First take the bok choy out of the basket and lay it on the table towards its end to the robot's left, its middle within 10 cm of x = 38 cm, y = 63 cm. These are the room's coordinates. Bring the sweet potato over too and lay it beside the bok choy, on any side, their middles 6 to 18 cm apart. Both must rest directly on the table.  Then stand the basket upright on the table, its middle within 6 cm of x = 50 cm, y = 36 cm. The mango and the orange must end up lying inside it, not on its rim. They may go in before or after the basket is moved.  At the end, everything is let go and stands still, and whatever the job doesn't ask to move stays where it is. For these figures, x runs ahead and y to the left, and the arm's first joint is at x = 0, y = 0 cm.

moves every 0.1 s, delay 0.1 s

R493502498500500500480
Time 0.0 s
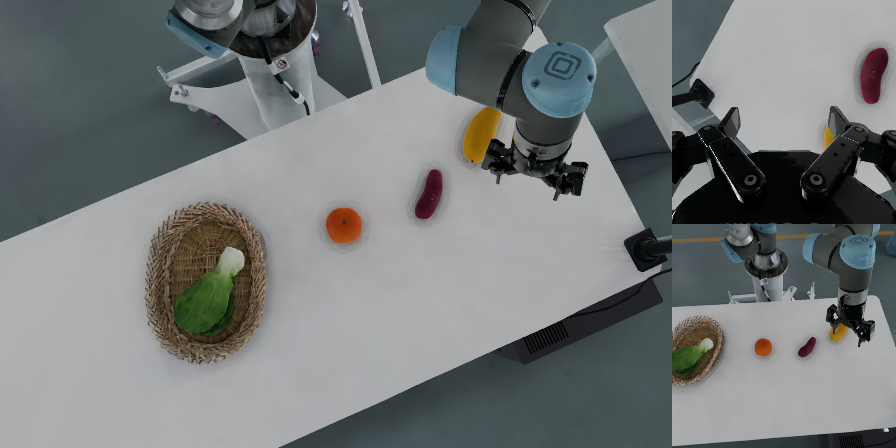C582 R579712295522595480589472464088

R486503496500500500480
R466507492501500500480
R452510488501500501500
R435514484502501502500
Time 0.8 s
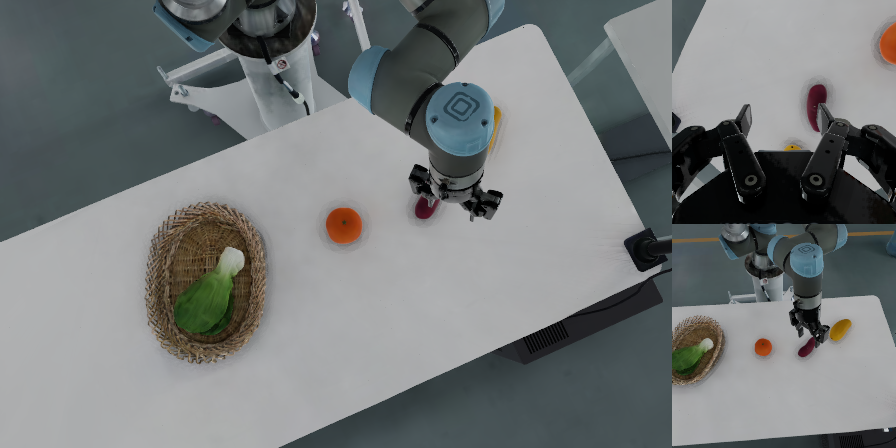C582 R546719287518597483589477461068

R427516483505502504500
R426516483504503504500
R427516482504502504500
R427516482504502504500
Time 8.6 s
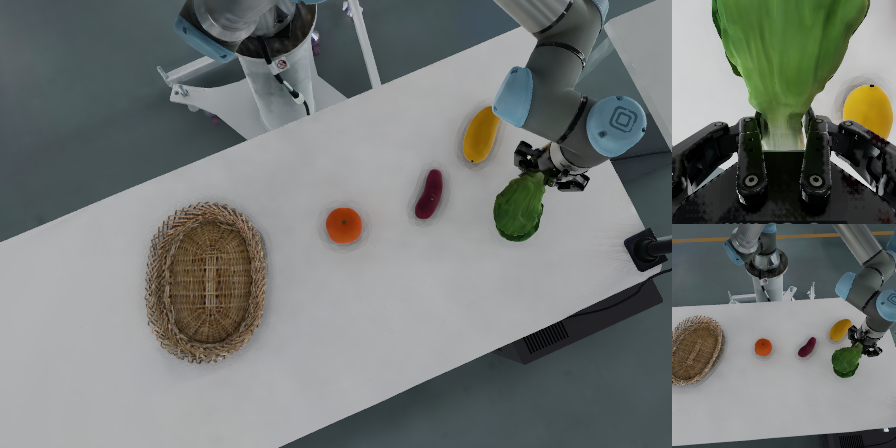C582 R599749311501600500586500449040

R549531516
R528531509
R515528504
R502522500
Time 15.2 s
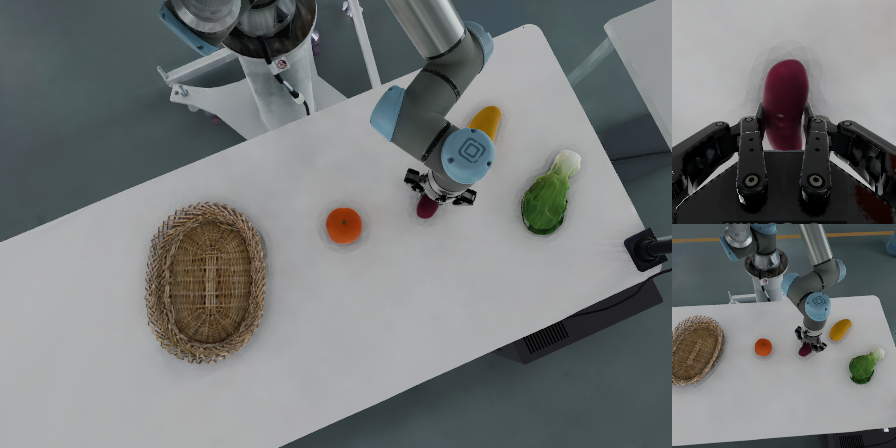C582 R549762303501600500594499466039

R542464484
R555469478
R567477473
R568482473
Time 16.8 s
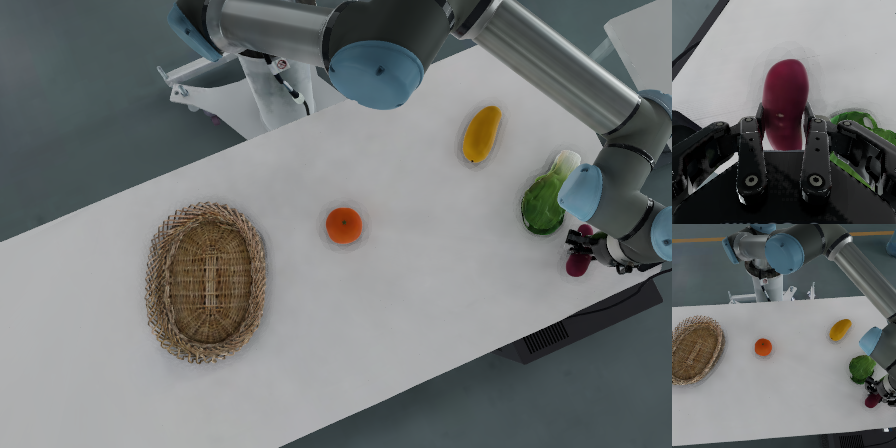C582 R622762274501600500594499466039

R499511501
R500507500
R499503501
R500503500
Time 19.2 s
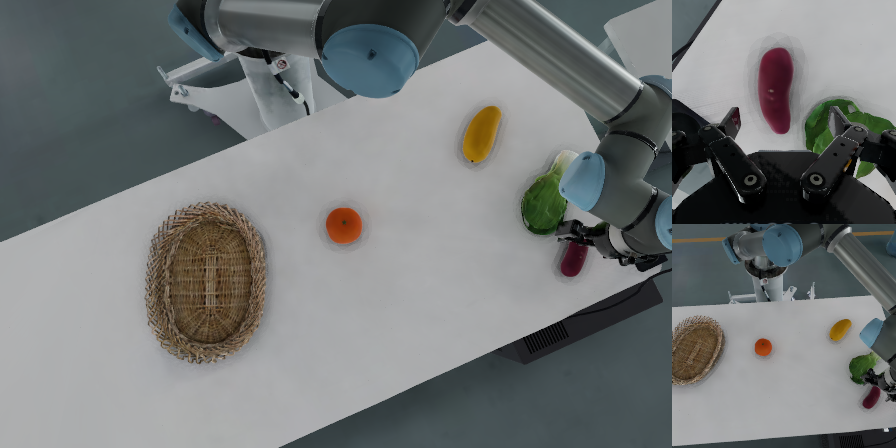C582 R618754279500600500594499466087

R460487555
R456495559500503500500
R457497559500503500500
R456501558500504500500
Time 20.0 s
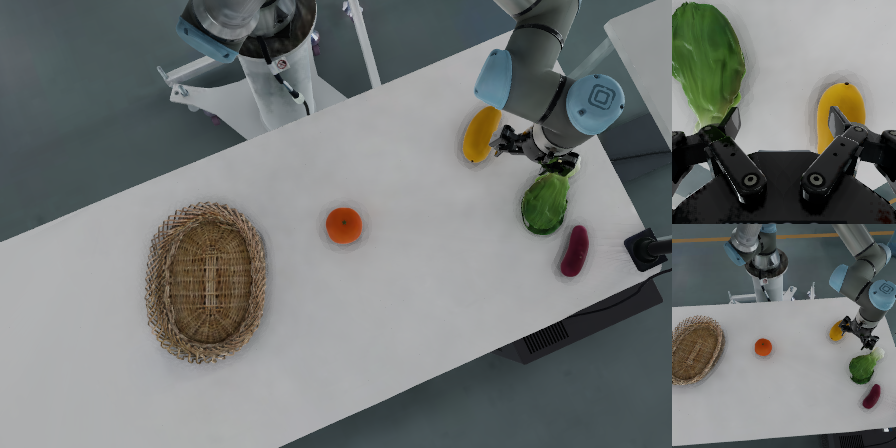C582 R587750320500600500591500460087

R465513547
R477515531
R487514518
R497509505
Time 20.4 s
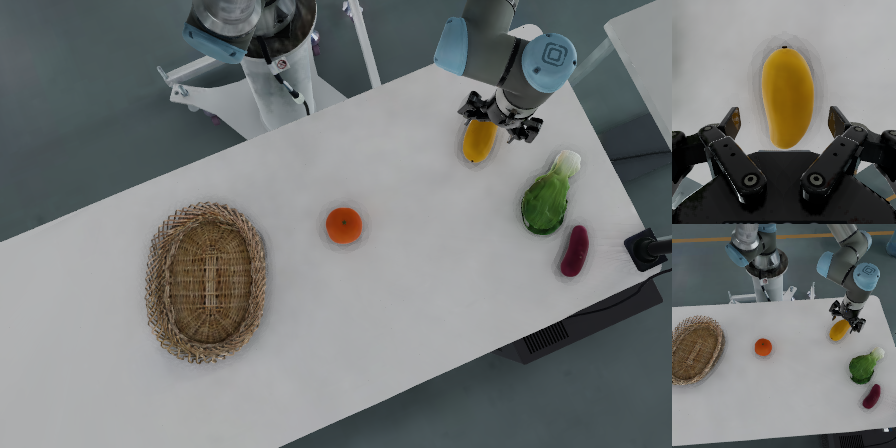C582 R576754335500600500591500459087

R498505502
hold
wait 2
R499506501500501500500
R499510501
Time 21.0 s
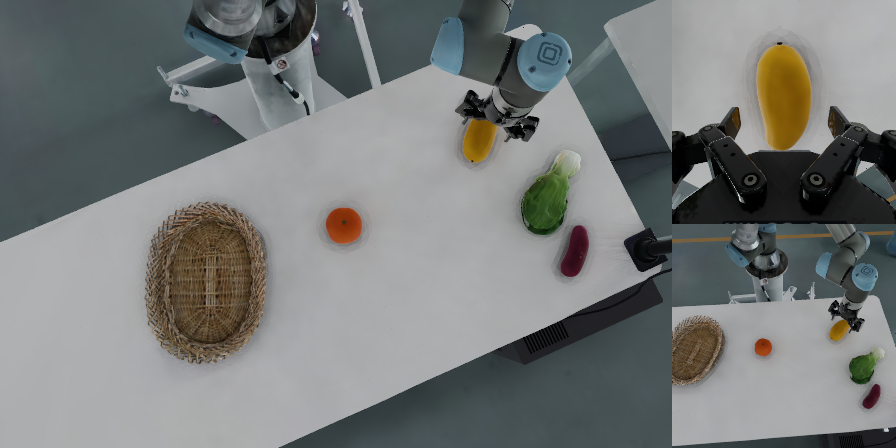C582 R575756336500600500591499459087

R499515501
R500515501
R500516501
R500515501
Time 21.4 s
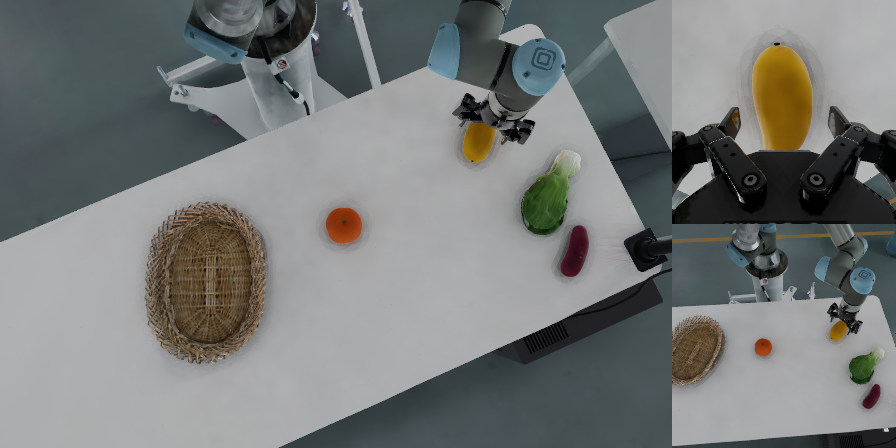C582 R575761336501600500591499458087

R500515500
R500514500
R500508500
R500503500
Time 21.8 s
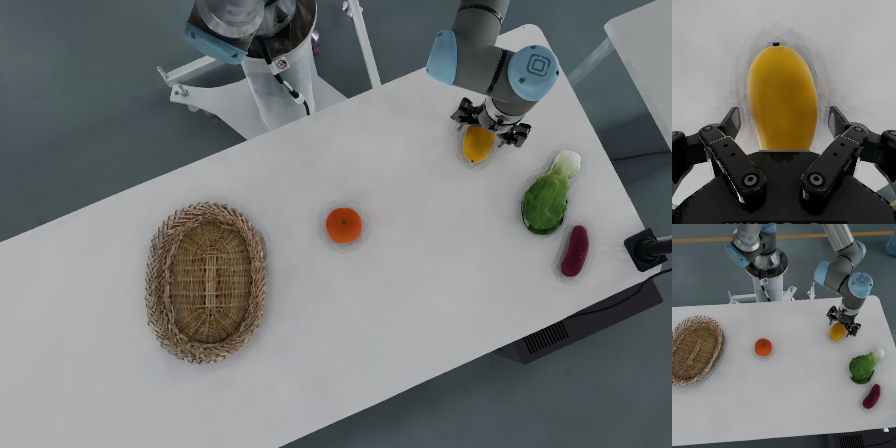C582 R575766336501600500591499458087

R500500500
hold
R500500500500501500460
R500500500500501500460
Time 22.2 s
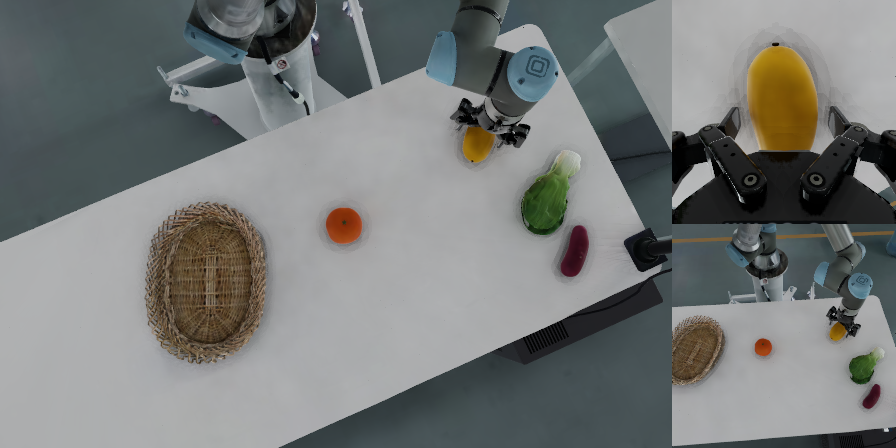C582 R575767336500600500591499458087

R500500500500501500460
R500500500500500500460
R500500500500500500460
R500500500500500500460
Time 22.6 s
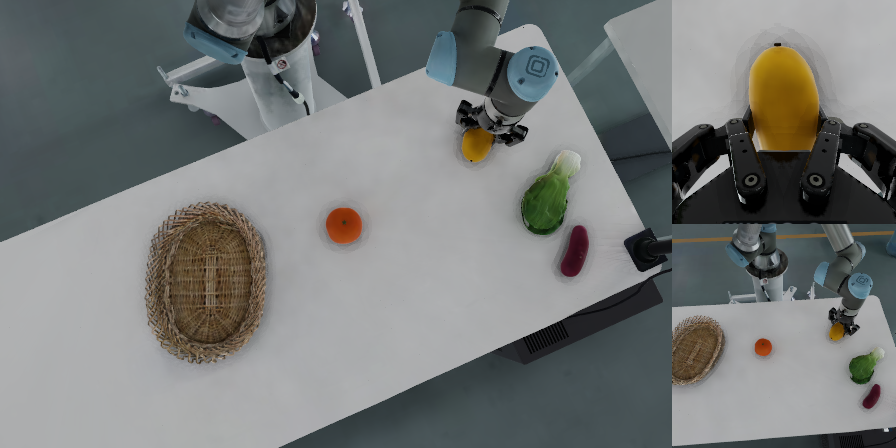C582 R575767336500600500591499458058

R500493500500500500460
R500486500
R495467498
R491455495
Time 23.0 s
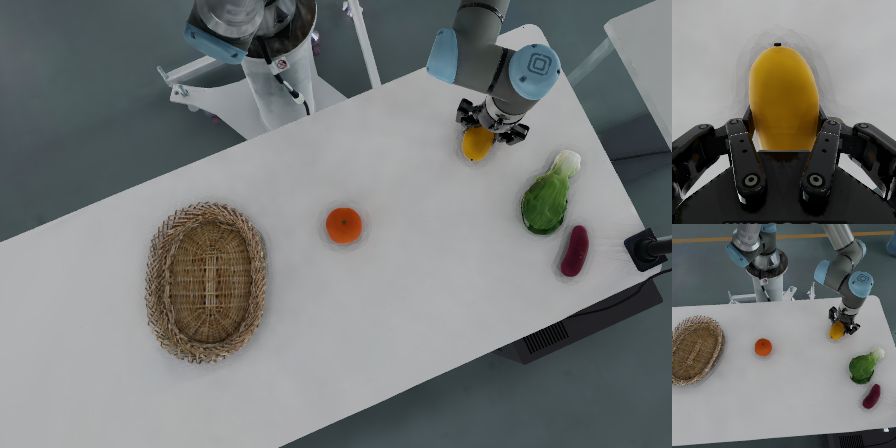C582 R574764336500600500591500458058

R474449487
R461454480
R445465474
R440475471
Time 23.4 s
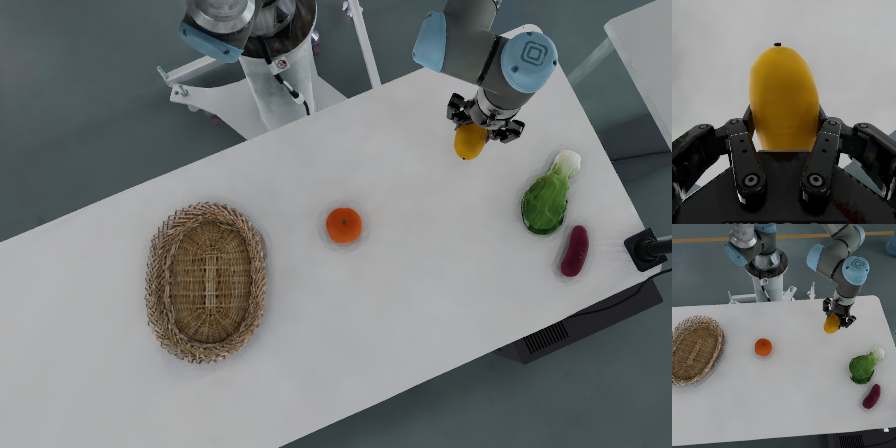C582 R564747331500600500591499458058

R435486469
R434490469
R433495469
R433497469
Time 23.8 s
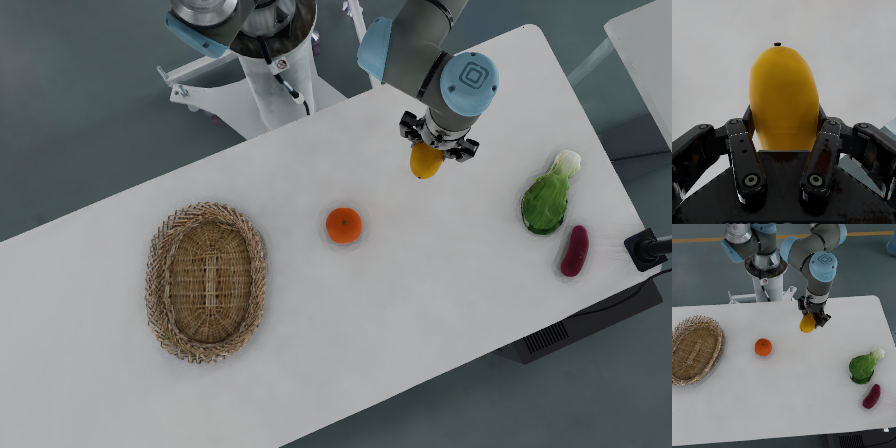C582 R541742319500600499591499458058

R434499469
R434499469
R434499469
R433499469
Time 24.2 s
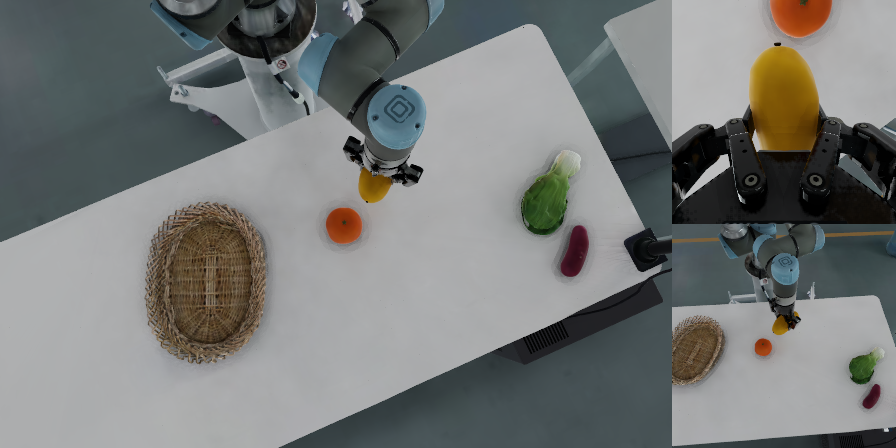C582 R517741307500600500591500458058

R434499469
R434499469
R435499468
R434499468
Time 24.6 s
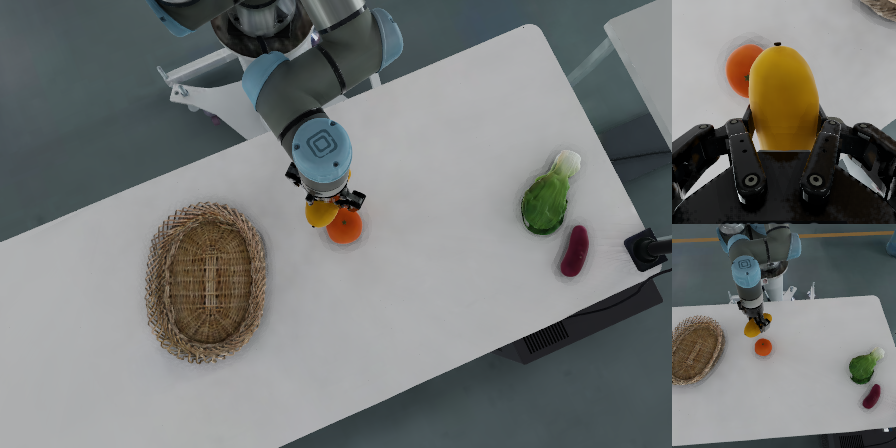C582 R495741297500600500591500458058

R434499468
R434499468
R434499469
R434499468
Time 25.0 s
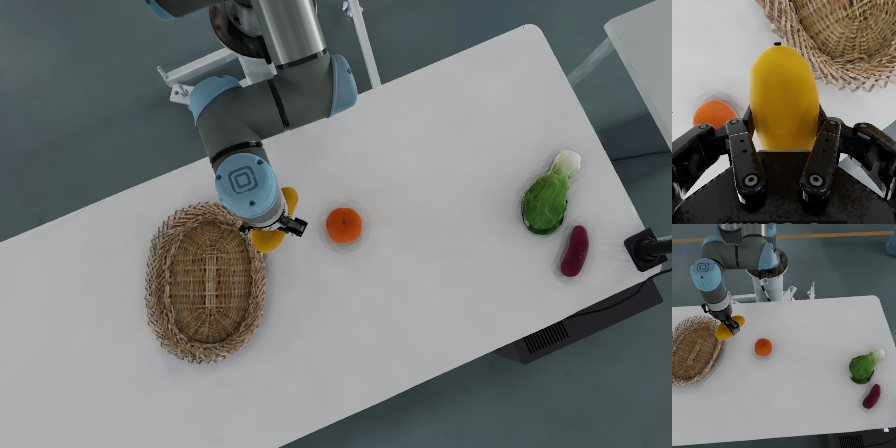C582 R468741284500600500591500458058

R440499471
R445499473
R462499482
R474499487
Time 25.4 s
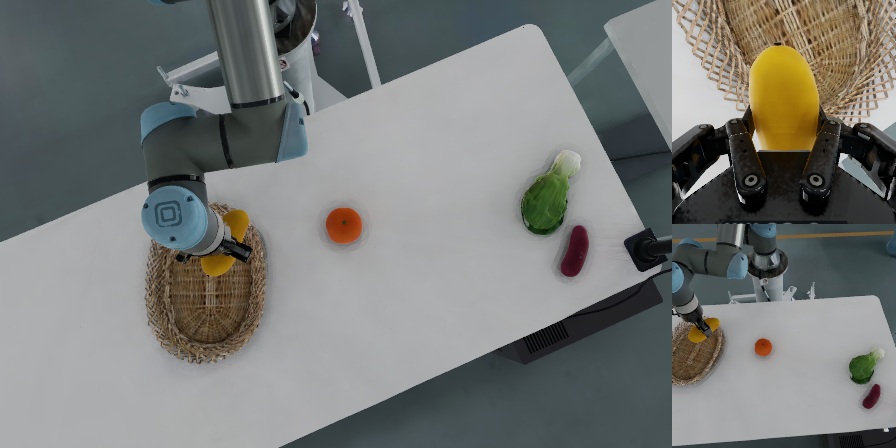C582 R446740274500600500591500458058

R490500495
R496500497
hold
hold
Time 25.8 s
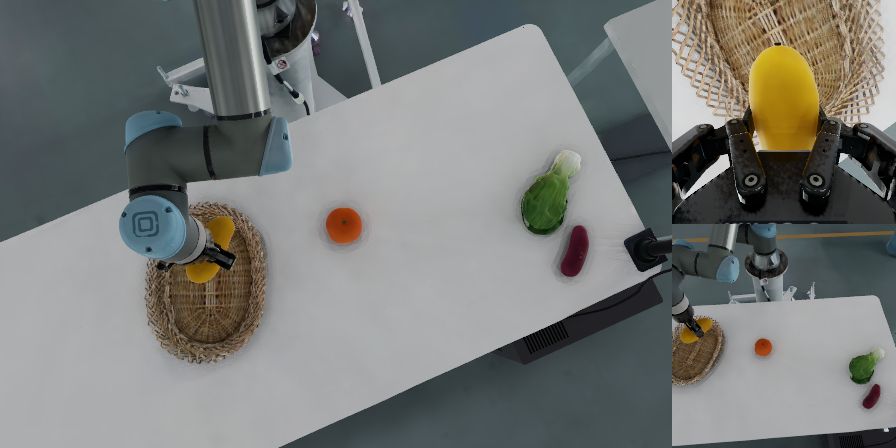C582 R442740271500600500591500458058

R497504498
R493508496
R488521493
R486531492
R490541495
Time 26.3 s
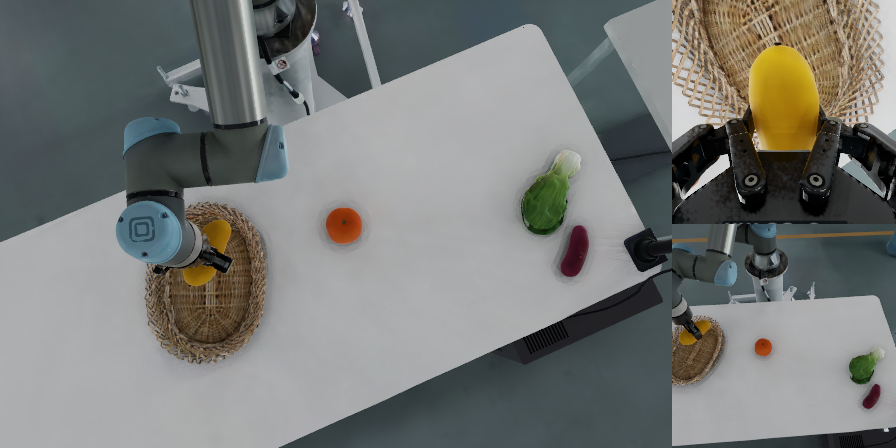C582 R439745270500600500591499458058

R495544499
R500536500
R500527500
R500517500
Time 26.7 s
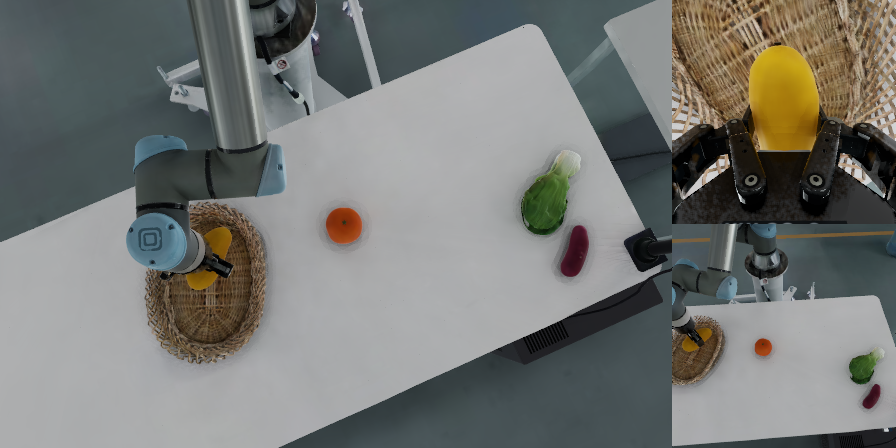C582 R437759269500600499591499458058

R500514501
R500507501
R500503501
hold
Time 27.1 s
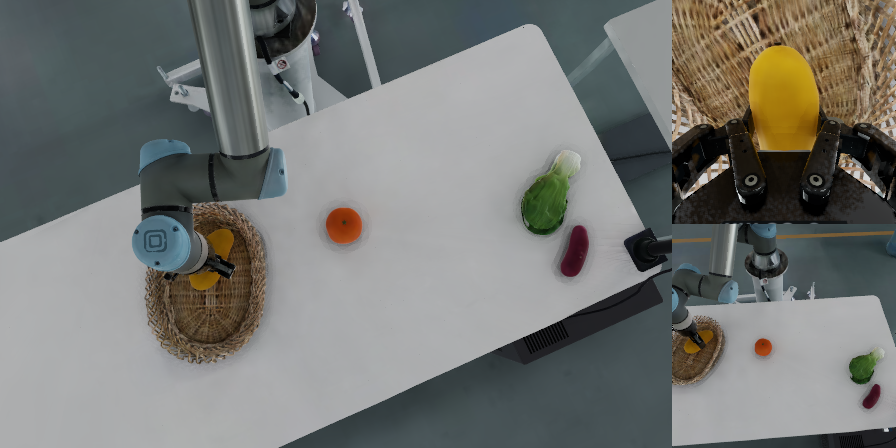C582 R437763269500600500591499458058

hold
R500500500500499500522
R500500500500499500522
R500499500500500500522
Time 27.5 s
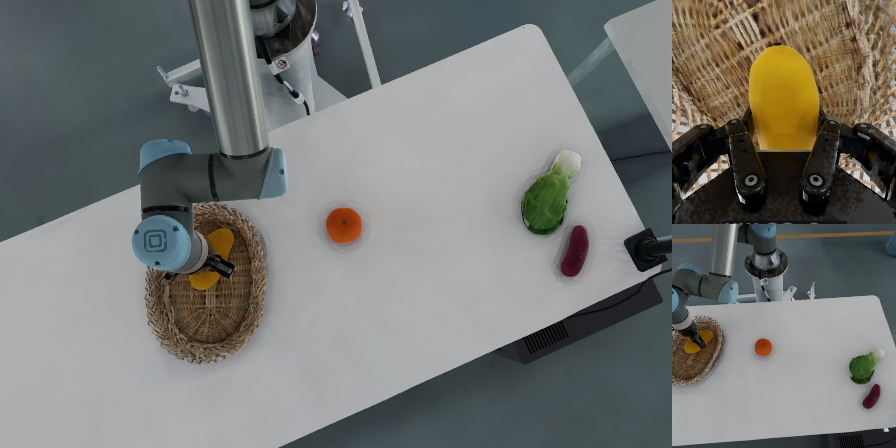C582 R437763269500600500591499458058

R500500500500500500516
hold
hold
hold
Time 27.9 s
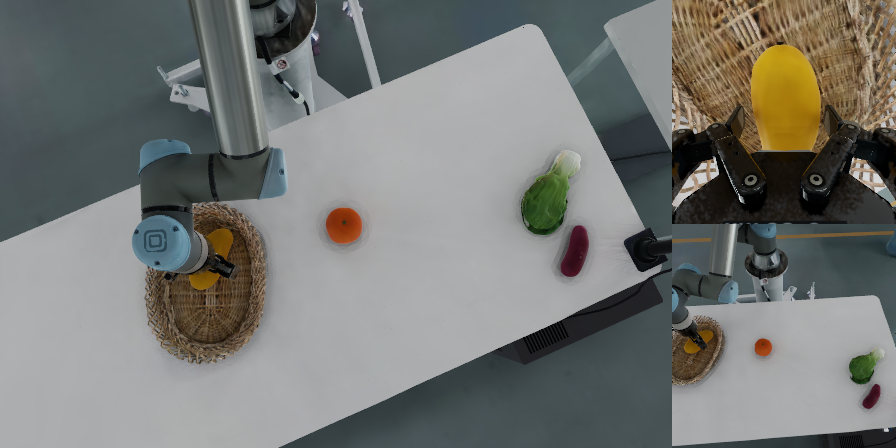C582 R437763269500600500591499458080

hold
R500492500500500500508
R500484500500500500508
R505467501500500500508
R510458502
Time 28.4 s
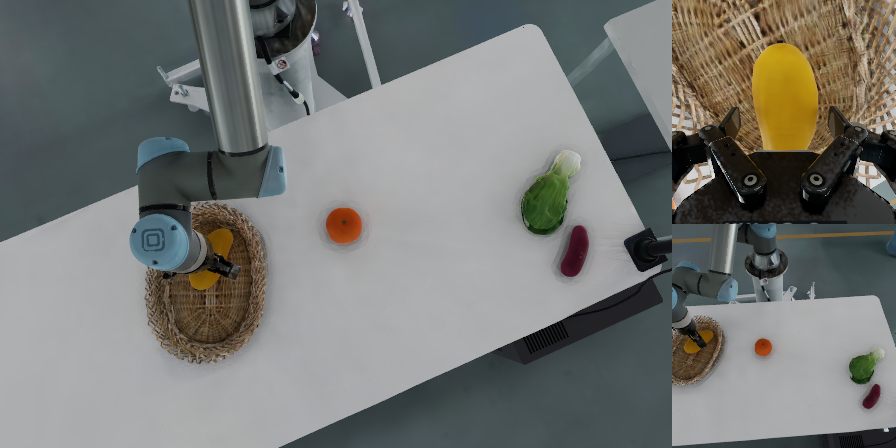C582 R437760269500600500591500458087

R531458508498500501500
R548466513496500502500
R566481519495500503500
R571490520494500503500
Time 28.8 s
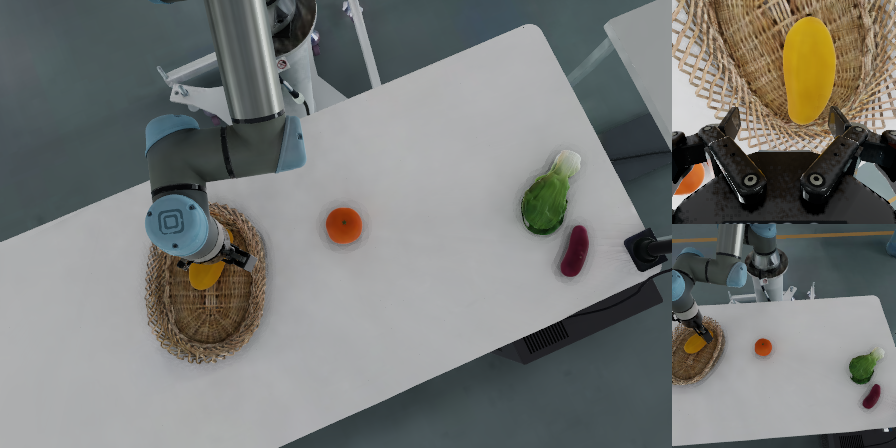C582 R446747272499600498591500458088

R575501522494500503500
R575504522494500503500
R574508522494500503500
R574510521494500503500
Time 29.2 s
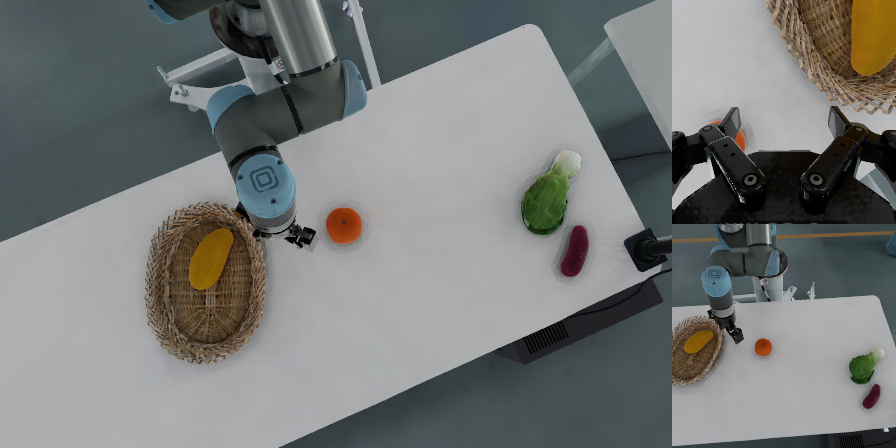C582 R476746281495599490591500458088

R569514519495500502500
R563517517497500501500
R541519511
R524518506
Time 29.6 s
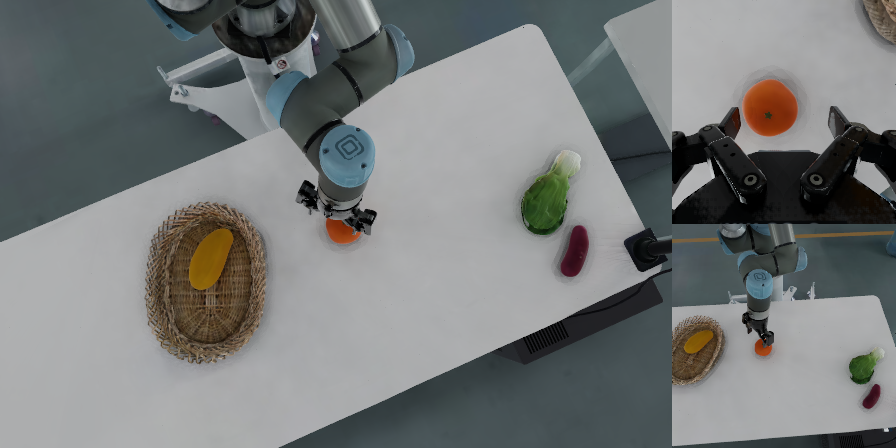C582 R498750287493599484591499458088

R507512501
R503505501
hold
hold
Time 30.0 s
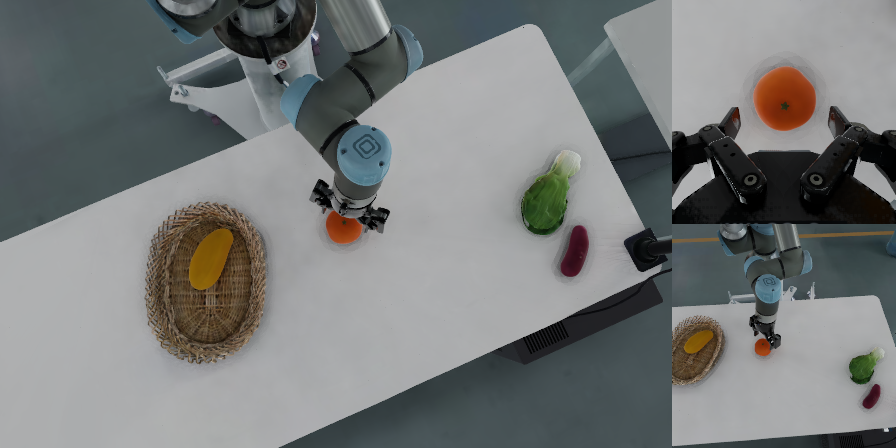C582 R504755288493599484591499458088

hold
R500506499
R500511498
R499516497
R498517498
R498518498
R499518497
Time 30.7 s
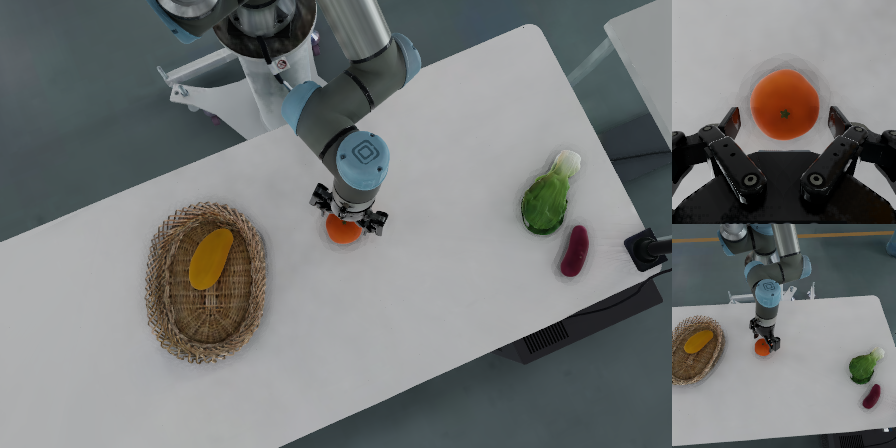C582 R504760288493598484591499458088

R499516497
R499515497
R499509499
R499505500
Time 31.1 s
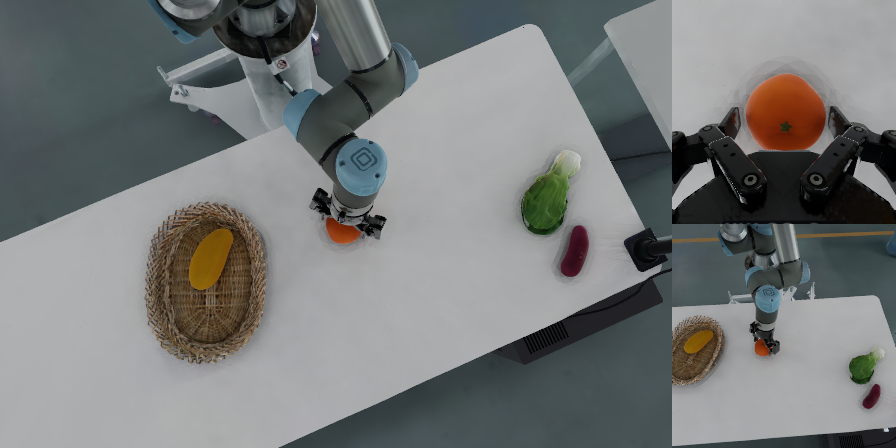C582 R504766287493598484591499458088

hold
hold
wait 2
R500500500500500500460
R500499500500500500460
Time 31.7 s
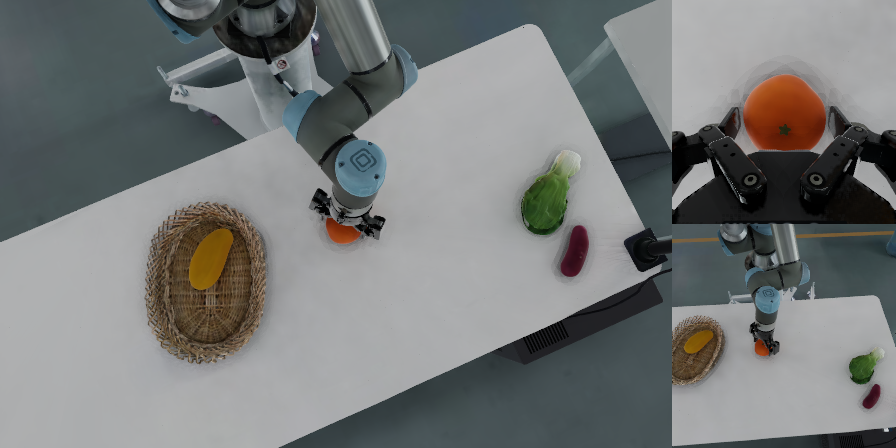C582 R504766287493598484591500458088

R500499500500500500460
R500499500500500501460
R500500500500500500460
R500500499500500500460
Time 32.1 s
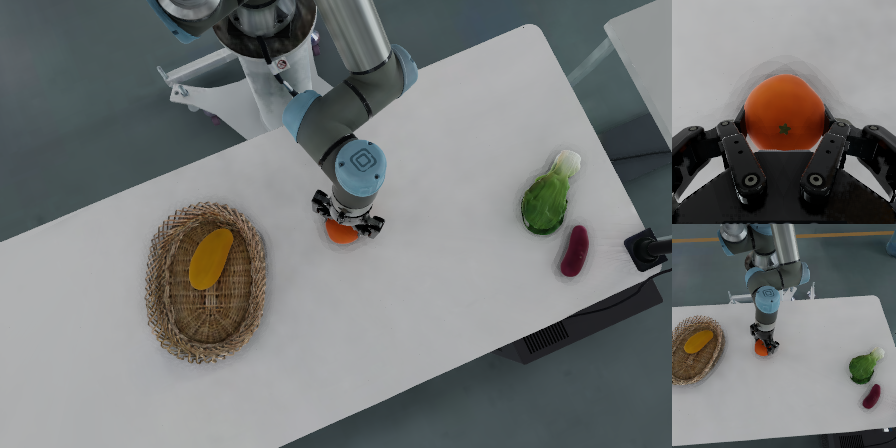C582 R504766287493598484591500458069

R501500499500500500460
hold
R500494500
R500487500
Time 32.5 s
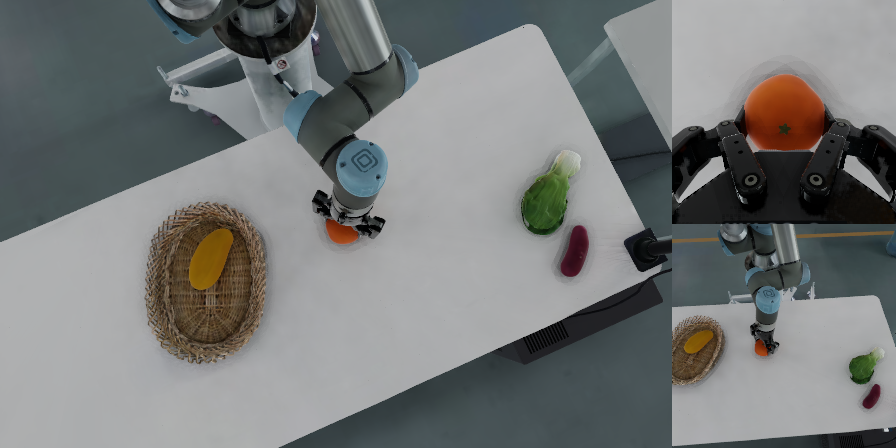C582 R504766287492598484591500458069

R497470497
R493458494
R479451484
R468454477
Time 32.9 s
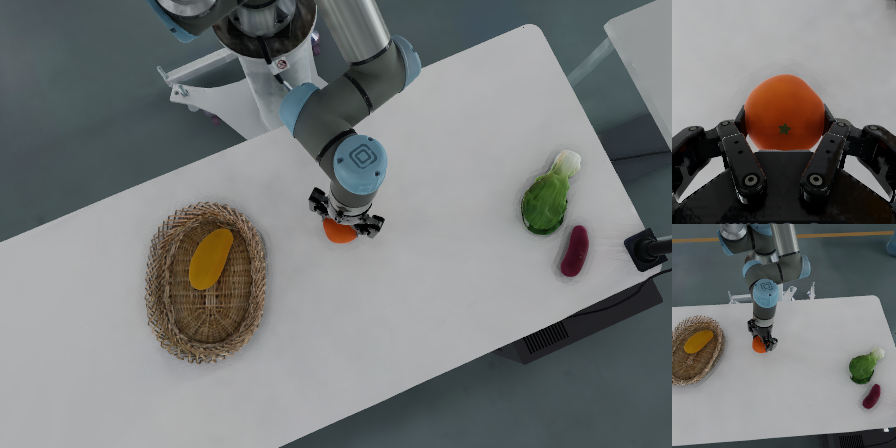C582 R502755285492598484591500458069

R454464468
R449472464
R443483461
R443488460
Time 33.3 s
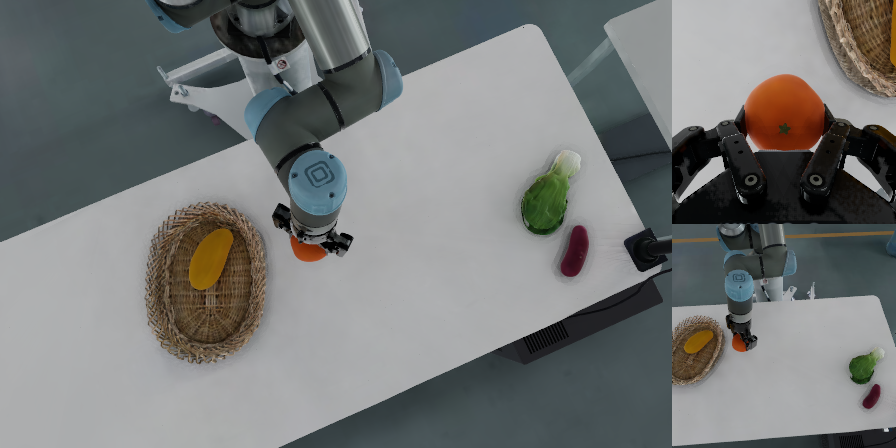C582 R485743274492598484591500458069

R442495460
R442496460
R442499460
R442499460
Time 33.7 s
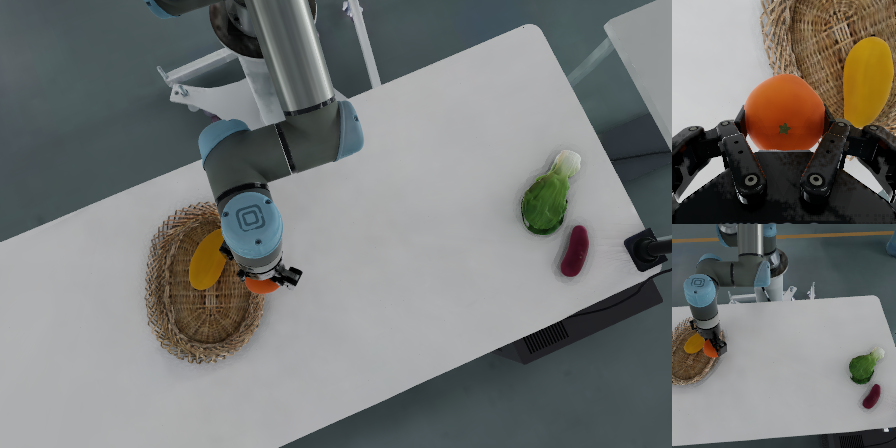C582 R464740259492598484591500458069

R447499464
R452499468
R467499478
R478500484
